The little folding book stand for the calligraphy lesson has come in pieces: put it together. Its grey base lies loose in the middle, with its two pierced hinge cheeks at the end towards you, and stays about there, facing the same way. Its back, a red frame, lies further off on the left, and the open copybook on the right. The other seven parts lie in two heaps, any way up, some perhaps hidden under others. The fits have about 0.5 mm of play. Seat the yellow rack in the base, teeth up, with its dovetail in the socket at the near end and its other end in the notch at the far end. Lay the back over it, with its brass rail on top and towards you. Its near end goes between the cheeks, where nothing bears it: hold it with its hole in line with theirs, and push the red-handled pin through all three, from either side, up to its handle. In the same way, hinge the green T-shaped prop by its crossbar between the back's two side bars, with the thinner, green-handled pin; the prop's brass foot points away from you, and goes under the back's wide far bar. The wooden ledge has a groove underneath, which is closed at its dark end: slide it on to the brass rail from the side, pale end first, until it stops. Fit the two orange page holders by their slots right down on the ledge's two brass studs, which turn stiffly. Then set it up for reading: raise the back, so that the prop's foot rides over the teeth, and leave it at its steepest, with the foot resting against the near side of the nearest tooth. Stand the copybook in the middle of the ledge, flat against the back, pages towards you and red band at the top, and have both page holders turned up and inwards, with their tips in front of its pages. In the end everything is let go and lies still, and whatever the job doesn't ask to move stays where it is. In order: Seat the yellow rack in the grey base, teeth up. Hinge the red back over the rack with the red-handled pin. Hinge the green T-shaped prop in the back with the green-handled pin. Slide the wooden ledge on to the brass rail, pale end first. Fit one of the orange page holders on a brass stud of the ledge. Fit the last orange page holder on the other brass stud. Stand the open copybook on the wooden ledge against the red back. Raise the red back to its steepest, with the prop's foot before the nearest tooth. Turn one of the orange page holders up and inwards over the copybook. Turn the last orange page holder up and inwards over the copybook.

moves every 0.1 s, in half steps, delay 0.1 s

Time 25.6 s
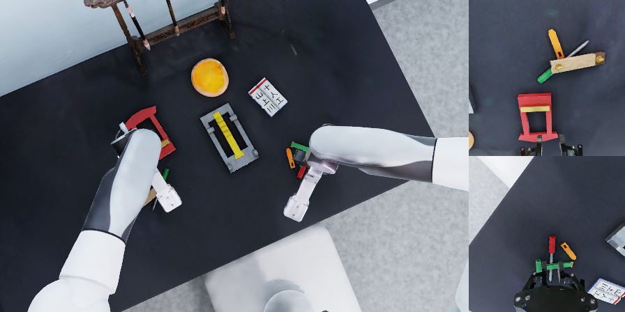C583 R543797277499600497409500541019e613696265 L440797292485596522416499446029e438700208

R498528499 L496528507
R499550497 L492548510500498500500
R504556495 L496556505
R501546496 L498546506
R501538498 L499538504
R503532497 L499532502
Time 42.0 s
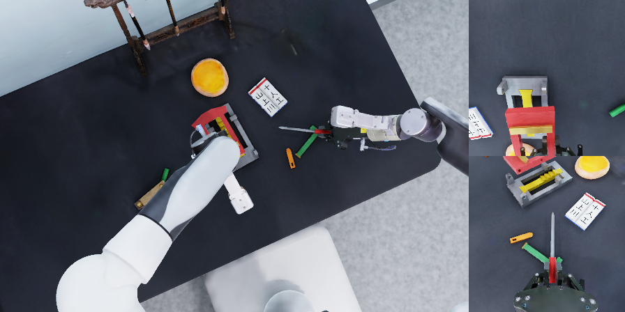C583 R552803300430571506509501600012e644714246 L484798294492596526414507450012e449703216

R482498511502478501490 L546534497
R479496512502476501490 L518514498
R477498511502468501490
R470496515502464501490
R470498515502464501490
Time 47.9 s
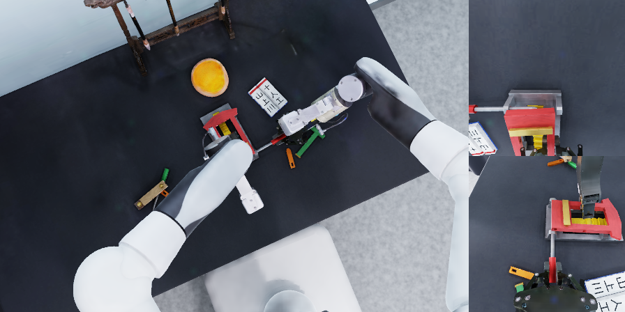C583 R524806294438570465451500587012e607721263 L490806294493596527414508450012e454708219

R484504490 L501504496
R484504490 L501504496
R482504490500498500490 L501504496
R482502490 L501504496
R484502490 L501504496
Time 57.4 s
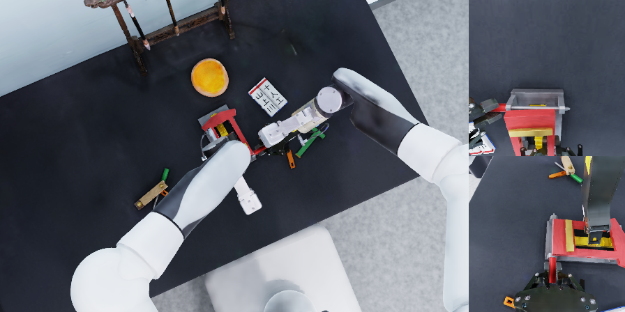C583 R513806288438569463449500586012e604721263 L489806294493596527413508450012e453708218

R533502522 L494500500
R536504525 L494500500
R543506528502504494490 L493500502
R548506531502504494490 L493500502
R552504533 L493500502
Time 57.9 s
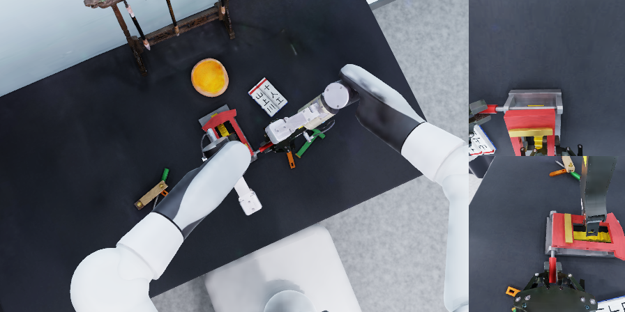C583 R518806290438569463449500586012e605721263 L489806293493596527413508451012e453708218

R550504532 L495500502
R550506532 L496498501
R547506531 L497498501
R538508524
R535508522
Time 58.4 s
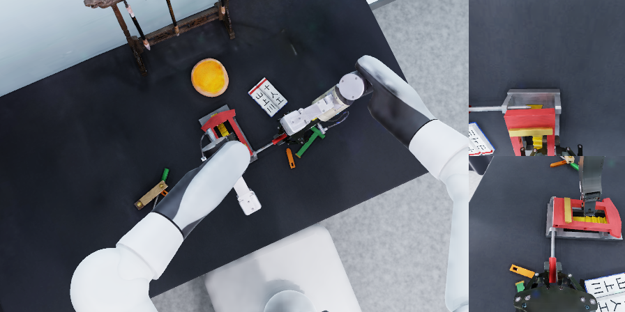C583 R526805295438569463449500586012e607721263 L488807293493596527413507451012e453708218

R533506520
R531506519
R531506519
R526508515
R526508515
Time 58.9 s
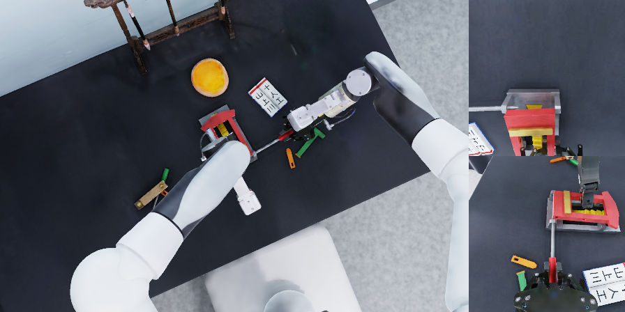C583 R529805297438569463449500586012e607721263 L488807293493596527413507450012e453708218

R528506516
R528506516e497492503
R523506514e497492503
R519506513
R514506509
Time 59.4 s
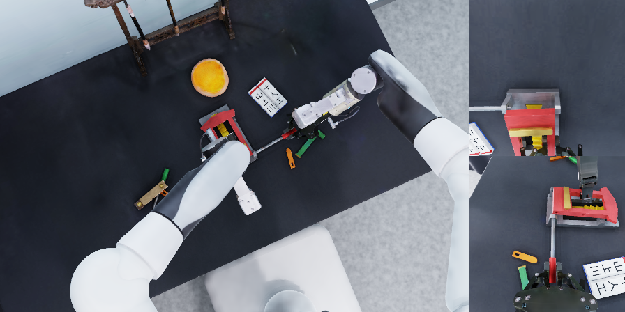C583 R531806298438569463449500586012e607720263 L488807293493596527413507450012e453708218

R516506510
R516506510
R514504509
R510504508
R505502504
hold
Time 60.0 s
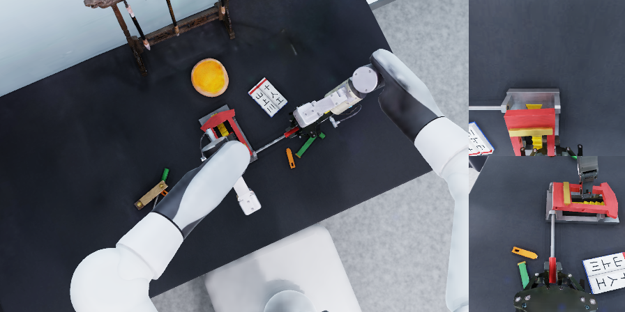C583 R533806299438570464450500587012e607720263 L488806293493596527413507450012e452708218

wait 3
L504494495505498504490
L508488488513498506490
L507494486507500504490
L501500490
L499502497499500502490
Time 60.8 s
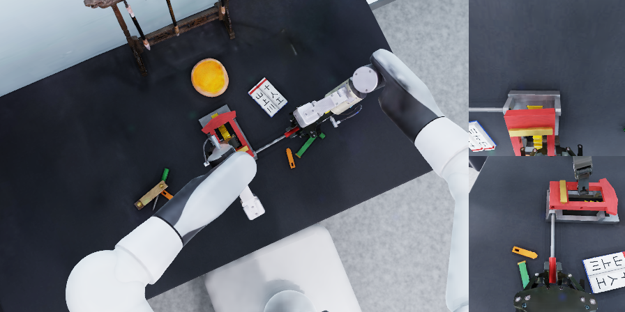C583 R533806299439570464450500587012e607720263 L489805292489594532414507450012e451707217

L498504499496500505490
L499506497496502507490
L499508497495502509490
L501510498496500507490
L502514501496500505490
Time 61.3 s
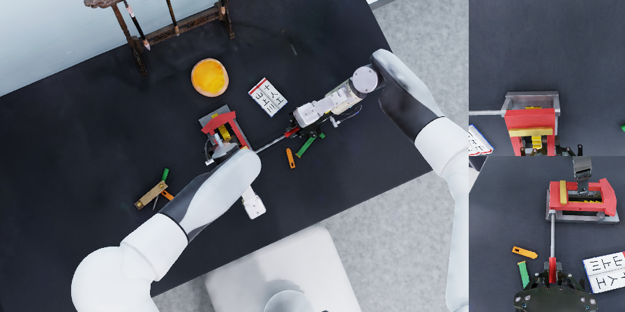C583 R533806299439570464450500587012e607720263 L489806292485594529414502450012e454707219

L503512499
L504508495
L503504497
L503504497
L503504497
L503504497
L501502496
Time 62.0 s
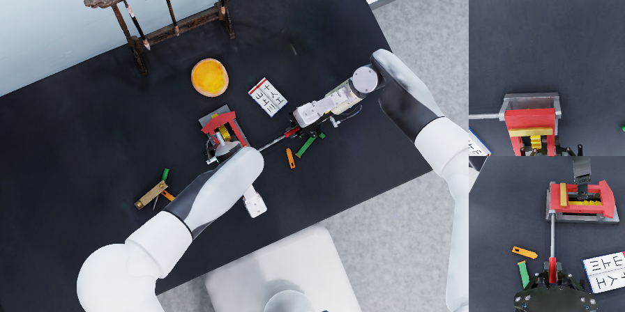C583 R533806299439570464450500587012e607720263 L489807292484595528414500450012e455708220

hold
hold
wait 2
R495500496
R490498492
R486498491
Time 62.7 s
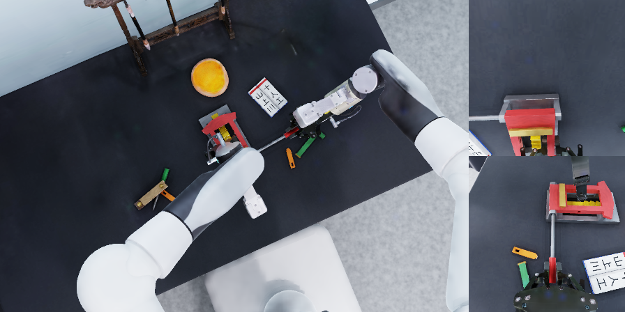C583 R533806299439570464450500587012e607720263 L489807292484595528413500450012e455708220

R486498493
R491498495
R489498494
R486498493
R489498494
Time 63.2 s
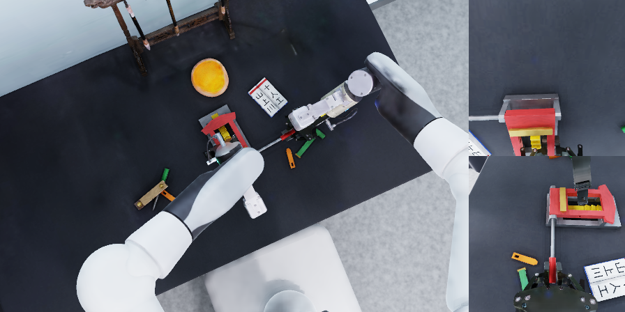C583 R530806298439571465450500587012e607720263 L489807292483595528413500450012e455708220

R491496495
R496496499
R496496499
R496496499
R496496499
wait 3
R491500495
R486500491
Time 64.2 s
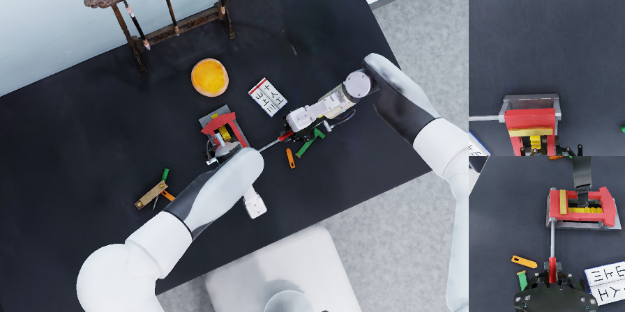C583 R529806297439571465450500587012e607719263 L489807292483595528414500450012e455708220

R481502487
R479502487
R479502487
R479500488
R477500488
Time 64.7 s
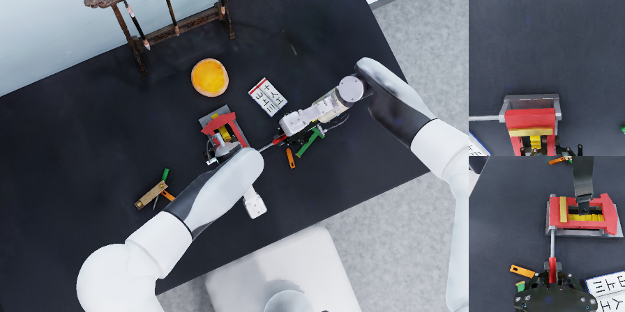C583 R525806294438570465450500587012e607719264 L489807292483595528414500450012e455708220

R477502486
R477502486
R477500486
R479500487
R477502486
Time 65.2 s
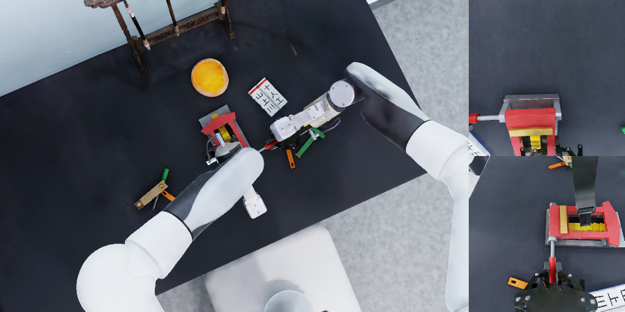C583 R520806291438571465450500587012e606719264 L489807292483595528414500450012e455708220

R477502486
R479500488
R487500494
R488500492
R488500492
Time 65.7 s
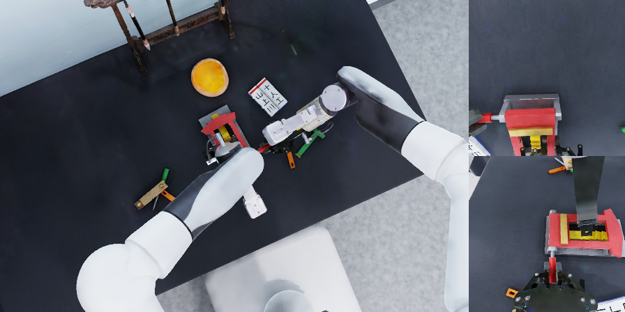C583 R516806289439571465450500587012e604719264 L489807292483595528414500450012e455708220

R489500494
R486500491
R482500490
R484500490
R493500496
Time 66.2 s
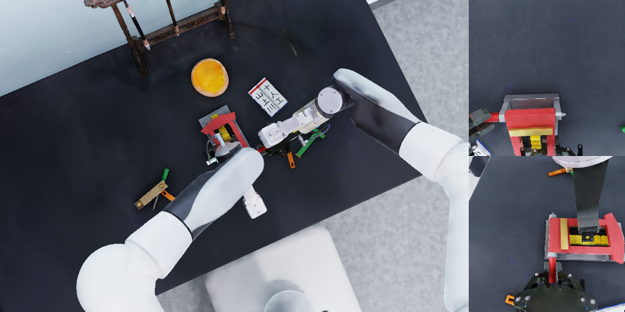C583 R514806288439571465450500587012e604719264 L489807292483595528414500450012e455708220

R495500496
R495500496
R495500496
R495500496
R497500497
R497500497
R497500497
R497500497
R497500497
R497500497
R497500497
R497500497
R497500497499500502514 L500502500500500500514
R497500497499500502513 L500502500500500500513
R496500499499500502511 L500500500499500502511
R502504501
R502504501
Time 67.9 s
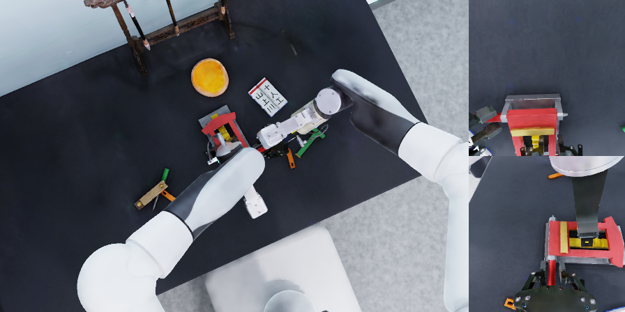C583 R513806287438570464450500587023e603719264 L489807292484595528413500450023e456708220

L496502501
hold
hold
hold
R513468506 L502468494
R525436513 L505436491
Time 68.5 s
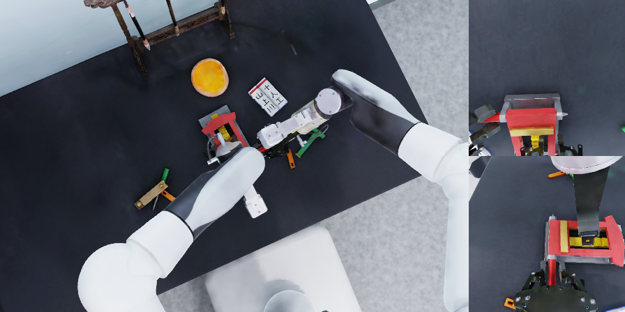C583 R513806287438570464450500587023e604718264 L489807291483595527413499450023e455707220

R549440530506494494500 L488436492499510497500
R565464533513486487500 L470458488496520499500
R553484525513488487500 L466476488496516499500
R554492523513486487500 L466486488494518498500
R566500523514482484500 L460494486492524499500e474476483
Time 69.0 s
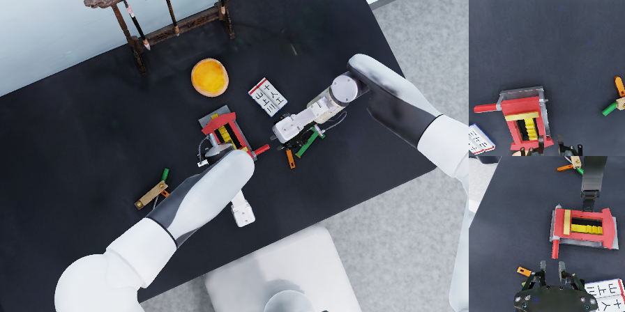C583 R525797292447576464443499582023e610711265 L485797287487596525408498461023e448700216

R559500525513486486500 L461496491494520500500e480478485
R559498526513486486500 L462496489494520500500
R567500525514482484500 L458496486492524499500
R557498524513486487500 L462496489494518500500
R557498524513486487500 L462496489496518501500
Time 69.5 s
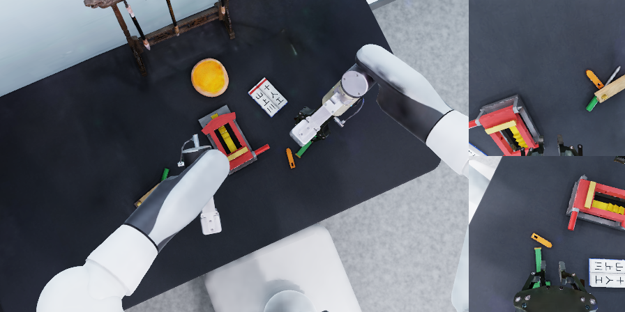C583 R540798297463586466431499572023e611706265 L476797283493598520402497481023e443696212

R568500523514482484500 L458498486494524500500
R558500522512484485500 L462496487494518498500
R528498512506494494500e495478502 L458496488492520497500
R507498504e493480502 L451496483490528499500
R501496503 L445498483489526501500
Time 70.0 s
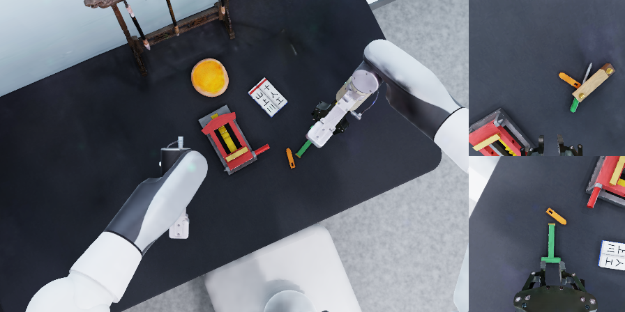C583 R552798300474592470424500565023e612702265 L468797279498599514400497503023e439695209

L455498484492522499500
L464498488494518498500
L479498493496510499500
L485498495496508499500e505482504
Re489490502 L483498494496510499500e509476505
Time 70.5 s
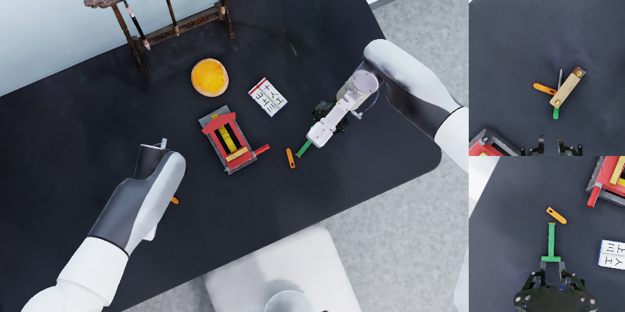C583 R552798301475592470423500564023e612700265 L459797276501600508402499520023e436694206

Re489488502 L477494499499510502500
L482496498499508502500
L486498497497508501500
L484496497496508499500
L486496497498508499500
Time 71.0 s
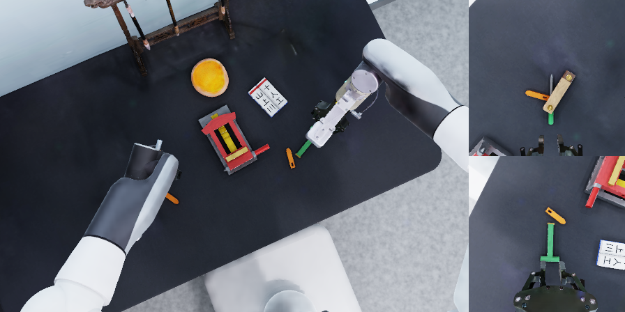C583 R551798301475592471423499564023e611699265 L455797274501600505404500528023e437692207

L490496499e505486504
L496496501e505488504
L499496504
hold
hold
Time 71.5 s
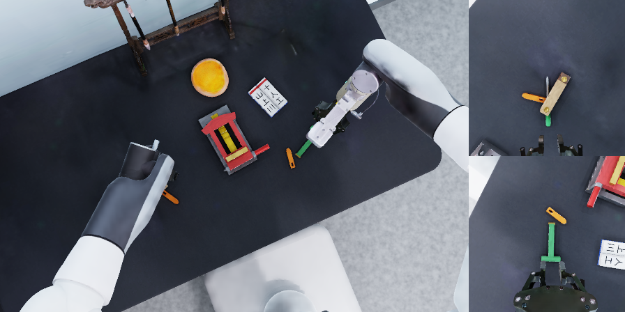C583 R552798301475592470423500564023e611699265 L454797274501600504405500531023e438691207

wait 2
R494526492 L501526503
R488548485498498499500 L503548503
R492552480 L506556496
R493544485 L504546495
R496536488 L501538496498502499500
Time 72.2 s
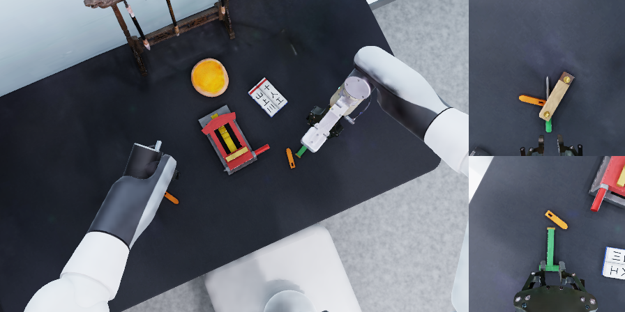C583 R549805298475592470423500564023e608702266 L454805275501600505405499531023e439694209

R498532489 L501532496
R499526491 L503526499
R500520494 L503520499
R501516496 L501518498
R501516496 L501516498
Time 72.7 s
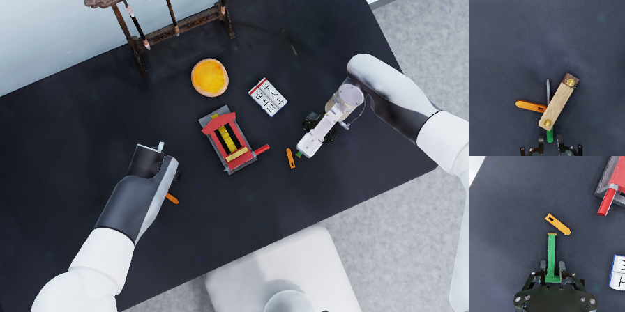C583 R548810296475592469423500564023e606705266 L454811275501600504405500532023e441699210

R500518494 L501518496
R500518494 L501518496e499520497
R501516496 L501516496e497520497
R503510499 L501508496
R504506499 L499504497
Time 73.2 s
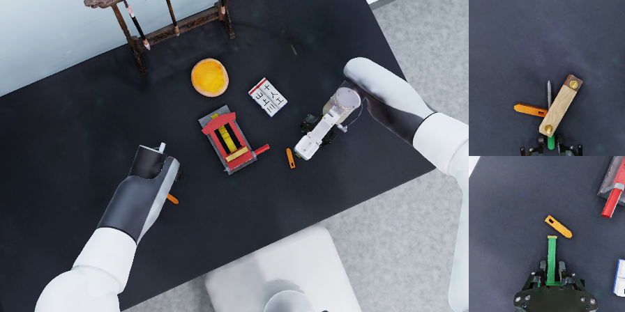C583 R547813295475592469423500564023e605707266 L455814275501600504405500532023e441702211

R504504499
R504504499
R504502501
R504502499
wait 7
L500500500500500500477
L500500500500500500477
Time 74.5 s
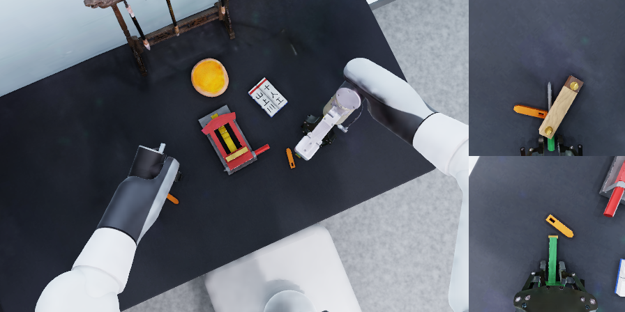C583 R547814295475592470423500564023e605707266 L454814274501600504405500532019e441702210

L500500500500500500486
L500500500500500500491
L500500500500500500491
L500500500500500500491
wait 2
L518498504
L533498507
L544486509
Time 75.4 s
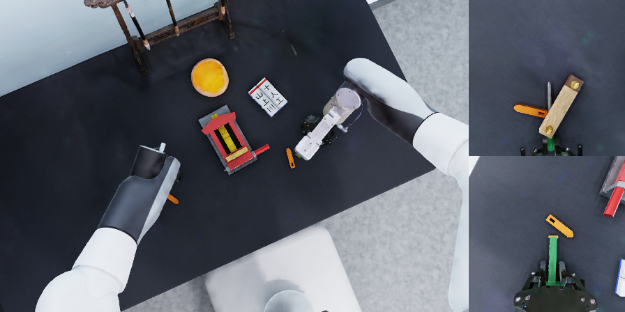C583 R547814295475592470423500564023e605707266 L455814275501600504405499531011e441702211

L540474505
L518448504500496500490
L497428501500492500490
L467438497499480502490
L452458492499470502490e482464483
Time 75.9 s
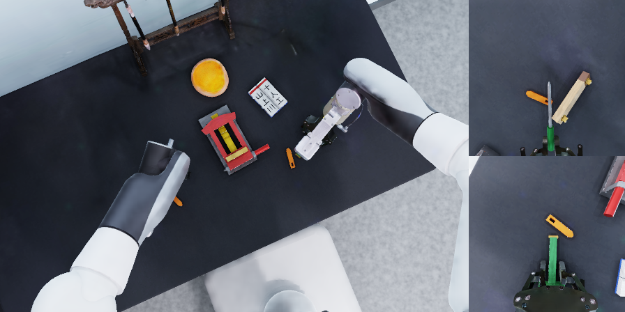C583 R547814295475592470423500564023e605707266 L459804275500600503403500526011e440697210

L446474486499468502490e484470484
L441474488498468506490
L467484493499444502490
L489492501502420501490
L496498501502412501490
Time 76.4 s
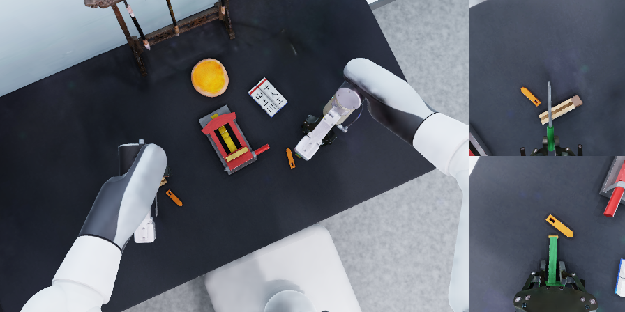C583 R547814295475592470423500564023e605707266 L449799272499600501401499485011e437692206

L496498499500412500490e487514489
L499498497500414500490e484520486
L505502498501412496490
L505502498503414499490
L503500499503412499490
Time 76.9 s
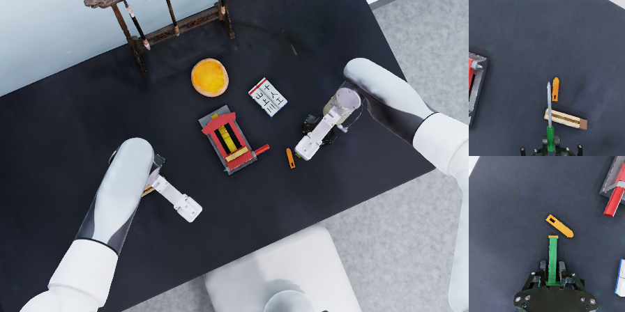C583 R547814295475592470423500564023e605707266 L448798272498600501444500417011e435694204

L505502498501414498490
L503502497501414498491
L503502497501414498491
L503500499503414499491
L479510493500434500491
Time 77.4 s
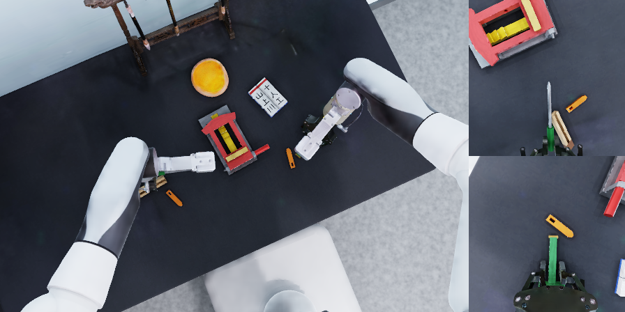C583 R547814295475592470423500564023e605707266 L448798272498600501521501402011e433697203

L456522485497456501491
L443532482497464503491
L450532485497468503491
L463524490497476501491
L483526494500488500491
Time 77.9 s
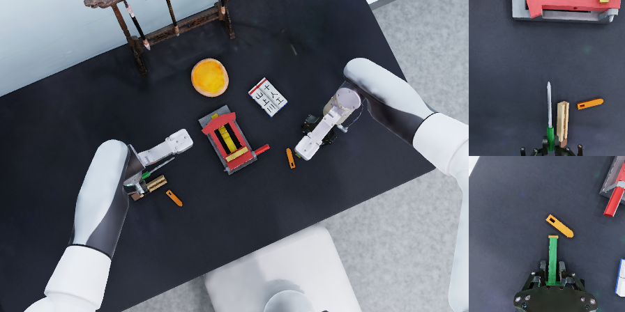C583 R547814295475592470423500564023e605707266 L438804268496600498556500417011e432702201

L494528498
L499530497
L500524500
L502518501
L502516501500498500491
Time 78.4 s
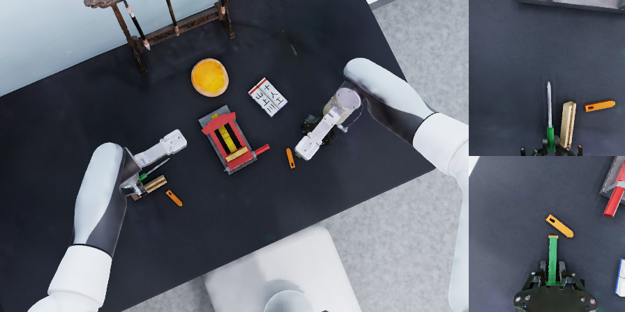C583 R547814295475592470423500564023e605707266 L436810268496600498559500419011e432706201

L501508503
L504510501
L503512503
L504516501
L504508501
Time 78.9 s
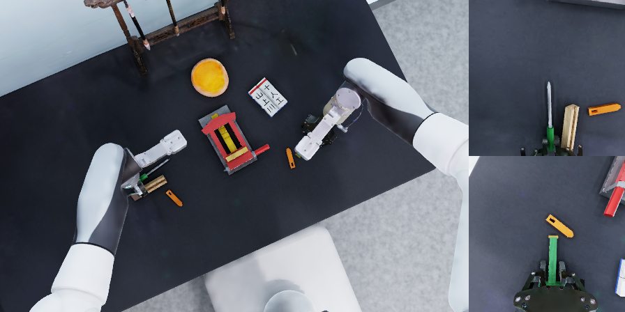C583 R547814295475592470423500564023e605707266 L436813268496600498560500420011e433708202

L504504501
hold
hold
hold
hold
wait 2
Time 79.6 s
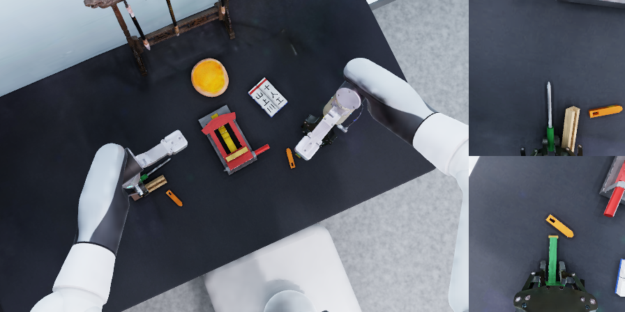C583 R547814295475592470423500564023e605707266 L436814268496600498560501420011e433709202

hold
hold
L500500500500500500514
L500500500500500500512
L500500500500500500509
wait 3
